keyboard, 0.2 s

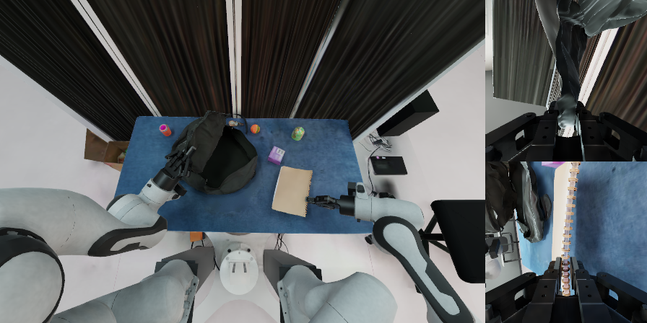R 292 751 122, -84 50 22, 49 86 -13, 10. L -181 591 272, 60 -23 77, -72 25 64, 11. Camera 848, 1 93 36, 100 -1 0

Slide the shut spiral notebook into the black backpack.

R> r5 w1 j1 x10 L> x11
